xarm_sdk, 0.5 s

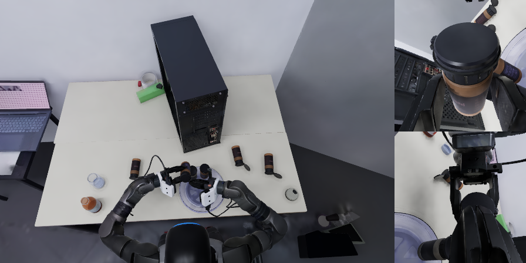R 253 -13 221, 30 90 -31, 64 5 76, 0. L 308 16 183, 31 -92 -22, -57 0 -82, 41. Camera -9 -25 1117, 47 -2 -88, -6 -100 -1
right.set_servo_cartesian([252.8, -13.0, 220.8, 112.0, -34.4, 148.4])
right.set_gripper_position(0)
left.set_servo_cartesian([308.3, 15.5, 182.6, -104.8, -32.0, -153.4])
left.set_gripper_position(421)

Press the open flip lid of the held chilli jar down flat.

right.set_servo_cartesian([247.5, -34.9, 230.5, 110.7, -34.4, 149.5])
left.set_servo_cartesian([308.1, 15.4, 182.5, -104.9, -31.9, -153.4])
left.set_gripper_position(0)
